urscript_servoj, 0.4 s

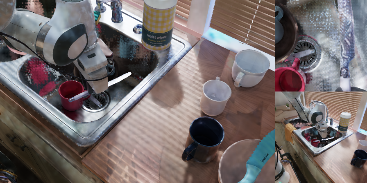R joints -3 -1 13 -146 -1 145 75, 443 80 4, -1 1 -100, -32 -95 -1, 14. Camera 75 -394 716, 50 38 -78, 61 -79 0
servoj([-0.0519, -0.0164, 0.2247, -2.5483, -0.0248, 2.5372, 1.3072])
rq_move(209)

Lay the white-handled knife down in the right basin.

servoj([-0.0146, 0.2325, 0.2073, -2.4647, -0.1782, 2.6947, 1.4886])
rq_move(255)
